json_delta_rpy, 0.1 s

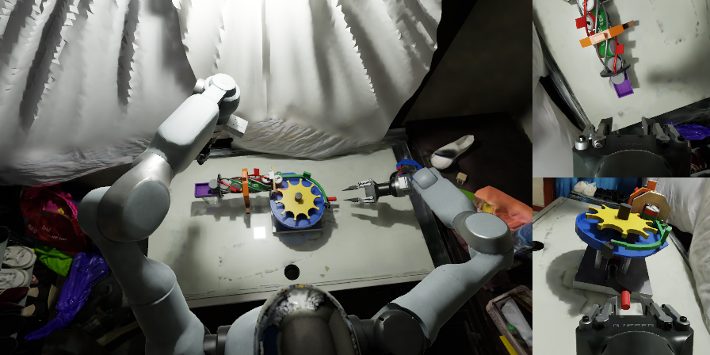R 500 -300 100, 13 86 -50, 97 0 25, 35. L 543 207 382, 6 28 -96, -94 34 4, 45. Camera 14 46 1230, 46 -3 -89, -8 -100 0

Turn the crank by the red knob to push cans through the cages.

{"right": {"position": {"x": -0.1, "y": 1.6, "z": -1.0}}, "left": {"grip": 0.44}}
